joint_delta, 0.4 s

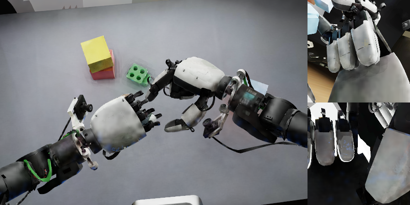R joints -33 -51 48 -1 25 -22, 356 -16 190, -40 90 -16, -91 -40 1, 58, tips 38 116 70, 42 32 77, 26 76 4, 40 74 -8, 53 73 -26. L joints 39 -52 42 25 -46 70, 341 30 168, -16 -57 -80, 33 -80 50, 27, tips 37 -99 70, 36 -45 73, 20 -73 12, 33 -72 -2, 47 -71 -15. Camera 162 22 974, 26 -3 -96, -11 -99 0

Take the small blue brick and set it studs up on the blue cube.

R486488505508524498497t500500500i500500500 L500500500500500500479t500500500
